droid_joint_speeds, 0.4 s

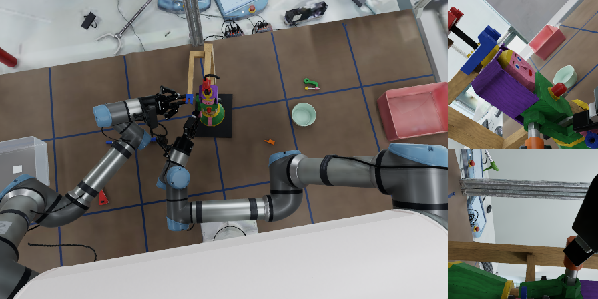R joints 12 -13 60 -161 26 64, 510 48 280, 85 -52 -4, 4 -1 100, 30. L joints -50 -127 -76 -188 -124 24, 561 84 336, 17 -92 -35, -68 15 -72, 20. Camera 155 -8 1347, 18 -3 -98, -18 -98 -1

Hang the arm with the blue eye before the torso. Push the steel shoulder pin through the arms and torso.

[-0.06, 0.00, 0.04, -0.15, 0.03, 0.13, 0.65, 0.00, 0.00, 0.00, 0.00, 0.00, 0.00, 1.00]
